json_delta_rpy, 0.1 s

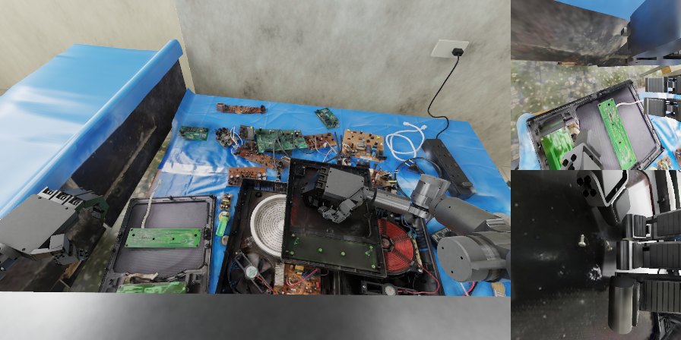R 447 -184 76, -17 33 -93, -77 -63 -8, 0, tips -62 -84 119, -59 -90 114, -31 -92 92, -6 -90 64. L 296 414 215, -5 0 -100, 98 18 -5, 78, tips -58 69 138, -74 156 130, -52 182 130, -11 105 32. Base. Camera 59 0 760, 62 1 -78, 1 -100 -1

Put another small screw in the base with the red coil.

{"right": {"position": {"x": -0.5, "y": 0.0, "z": 2.0}}, "left": {"position": {"x": 0.0, "y": 0.3, "z": -0.7}, "grip": 0.61}}
